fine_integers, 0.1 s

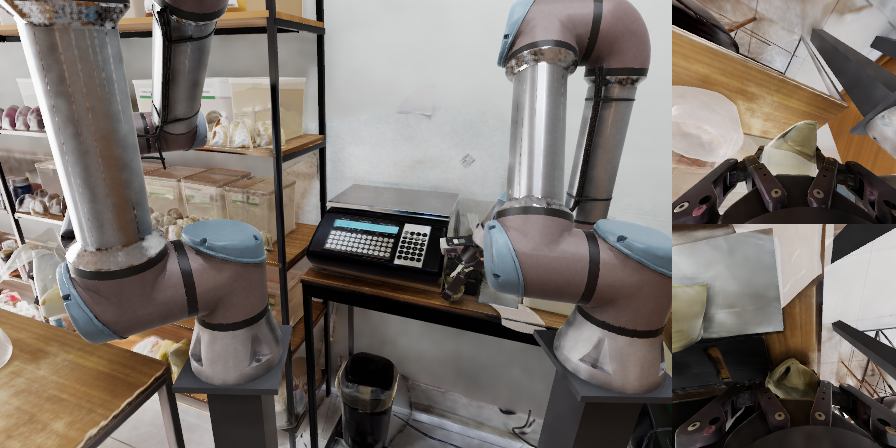R 398 -155 17, 21 38 -90, -87 49 0, 67. L 6 580 217, -74 -6 -67, 7 -100 1, 76. Camera -543 124 578, 93 3 -37, 3 -100 0
39824,-15484,1727,-13877,23604,3219,6656,566,58004,21742,28378,928,-12608,7575

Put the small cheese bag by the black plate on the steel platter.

39815,-15482,1721,-13876,23601,3239,2603,-8745,57071,19022,27534,3457,-12222,3641
